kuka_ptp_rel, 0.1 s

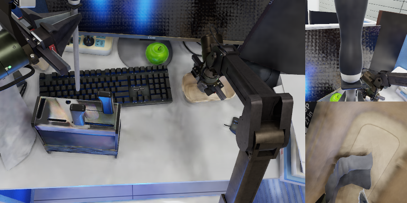R joints 3 117 89 -49 7 63, 436 -304 45, 18 -12 -98, -87 -49 -10, 33. L joints -30 73 94 -22 19 -7, 315 67 502, 65 -76 -5, -74 -65 16, 10. Camera -5 4 870, 41 -14 -90, -7 -99 12

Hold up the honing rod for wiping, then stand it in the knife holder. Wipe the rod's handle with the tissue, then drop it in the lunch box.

R: PTP_REL {A1 0.00, A2 -0.43, A3 0.43, A4 -0.77, A5 0.19, A6 -0.02}
R: GRIP(33.7)
L: PTP_REL {A1 1.99, A2 -1.73, A3 -4.32, A4 3.96, A5 2.06, A6 0.09}
L: GRIP(0.0)
